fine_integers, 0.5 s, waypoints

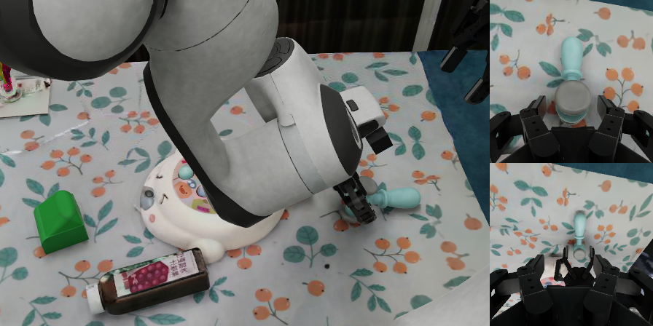R 440 -370 225, -6 39 -92, -99 -15 0, 60. L 390 -240 43, 5 -46 -89, -98 -17 4, 63. Camera -155 -13 746, 67 -7 -74, -10 -99 0
43995,-37011,22519,-21565,18513,4522,6027,39026,-23954,4252,21266,-17700,4821,6345

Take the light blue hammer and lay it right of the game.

44057,-36968,22556,-21456,18527,4503,5984,38969,-23124,6442,21264,-17703,4820,6357
